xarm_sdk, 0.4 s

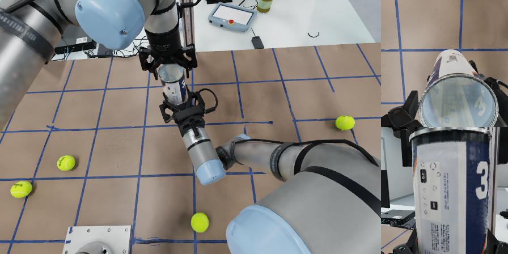R 549 46 284, 94 35 0, 35 -94 0, 74. L 542 43 364, 0 0 -100, 1 -100 0, 88. Camera 183 -28 784, 41 4 -91, -2 -100 -6
right.set_servo_cartesian([549.4, 45.7, 284.0, 138.1, -89.8, 62.5])
right.set_gripper_position(717)
left.set_servo_cartesian([542.0, 42.7, 363.8, -179.7, 0.1, 0.4])
left.set_gripper_position(850)

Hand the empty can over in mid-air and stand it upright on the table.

right.set_servo_cartesian([549.2, 45.7, 284.2, 143.1, -89.8, 57.4])
right.set_gripper_position(327)
left.set_servo_cartesian([541.8, 42.8, 364.1, -179.7, 0.1, 0.4])
left.set_gripper_position(346)
